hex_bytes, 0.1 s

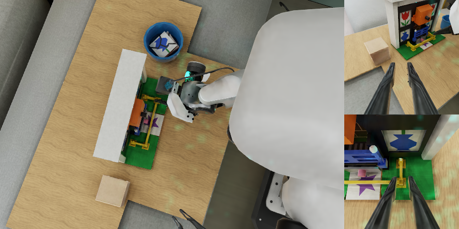R -29 898 212, -73 66 17, 23 0 97, 16. L 19 802 -61, -64 26 72, 75 0 66, 18. Camera 955, 0 98 18, 100 0 0

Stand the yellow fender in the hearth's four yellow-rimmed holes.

7F08157E980080080095F800800800800800800947
